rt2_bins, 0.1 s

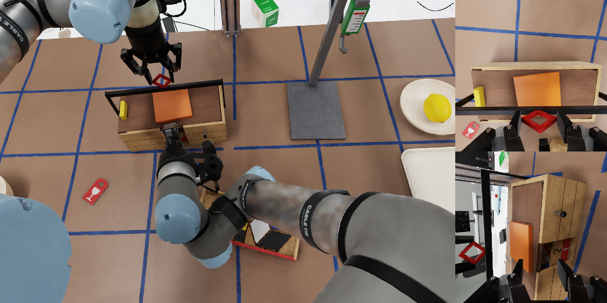R 528 147 139, 83 17 -54, -53 -10 -84, 50. L 649 173 216, -9 -1 -100, 8 -100 0, 51. Camera 177 -12 798, 42 4 -91, -2 -100 -5

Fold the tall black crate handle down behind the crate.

0 128 128 128 128 128 128 111 132 128 127 128 135 128 223
